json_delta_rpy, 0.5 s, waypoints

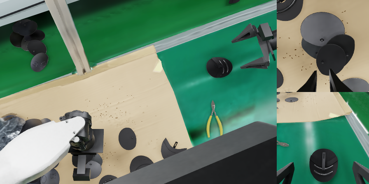R 440 -432 93, 15 87 -46, 98 -18 0, 88. L 349 106 50, -6 4 -100, 38 93 1, 18. Camera 150 30 989, 31 -13 -94, -38 -92 0

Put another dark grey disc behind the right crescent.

{"right": {"position": {"x": 0.0, "y": 0.0, "z": -0.1}, "grip": 0.98}, "left": {"position": {"x": -0.7, "y": 0.9, "z": -27.7}, "rotation": {"roll": -0.2, "pitch": 1.0, "yaw": -2.3}, "grip": 0.22}}
